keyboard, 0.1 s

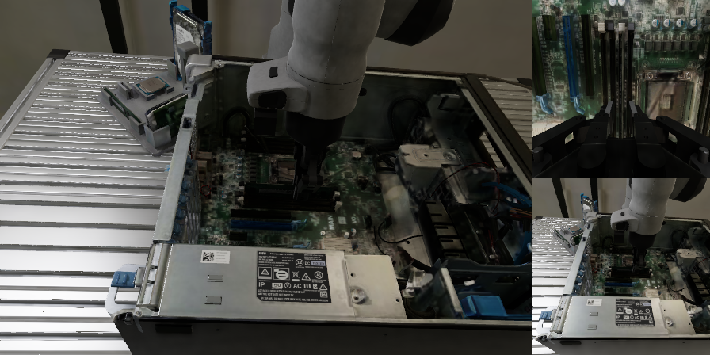R 87 408 374, 1 100 -1, 0 1 100, 16. Camera 465, 6 72 69, 100 -8 0

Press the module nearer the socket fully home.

> f1
